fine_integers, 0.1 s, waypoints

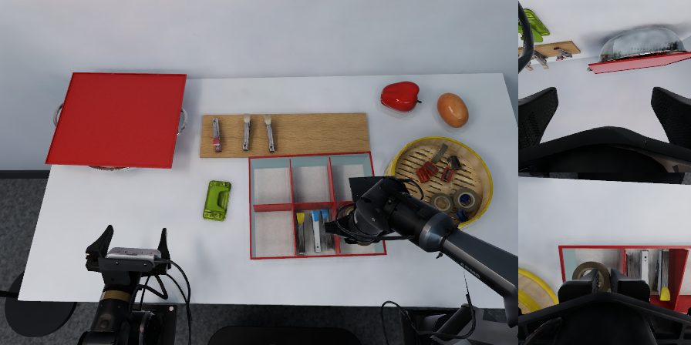R 185 -140 91, 0 0 -100, -4 100 0, 16. L 173 299 145, 93 3 -37, 2 99 12, 100. Camera 10 15 854, 38 6 -92, 2 -100 -5
18530,-14034,9111,683,-31406,28,1580,17264,29947,14481,997,19526,1047,9980

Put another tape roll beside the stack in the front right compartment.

18331,-13935,8786,694,-31320,-4,9,17272,29929,14495,990,19517,1031,9980
